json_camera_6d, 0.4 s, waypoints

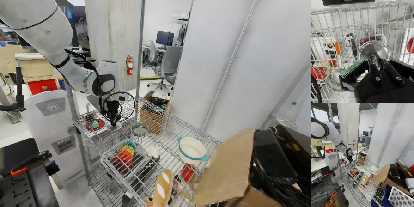R -238 112 718, -11 86 50, -70 -43 57, 17. Camera 512, 12 -86 -49
{"arm": {"position": [-0.238, 0.112, 0.718], "rotation": [-0.704, 0.287, -0.650, -0.701, -0.426, 0.571], "gripper": 0.017}}

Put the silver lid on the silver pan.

{"arm": {"position": [-0.194, 0.029, 0.667], "rotation": [-0.702, 0.267, -0.660, -0.700, -0.424, 0.574], "gripper": 0.000}}
